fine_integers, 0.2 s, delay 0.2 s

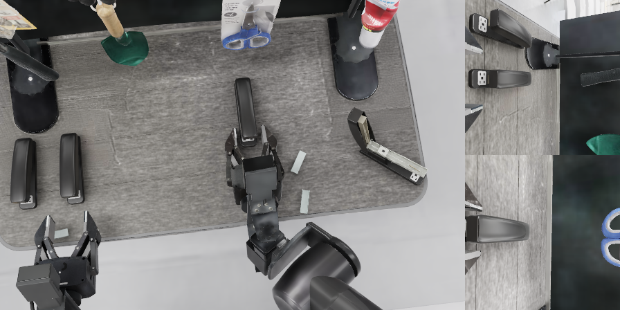R 496 -70 18, 91 -1 -42, -1 -100 -1, 45. L 383 240 55, 91 0 -42, 0 -100 0, 55. Camera 291 -15 942, 19 -2 -98, -13 -99 0
49600,-6987,1809,26443,-173,16961,4516,38261,24001,5474,26490,-87,16882,5483

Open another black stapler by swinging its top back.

45856,-6962,4057,26440,-190,16964,4630,40467,23909,3388,26383,-87,16938,4205
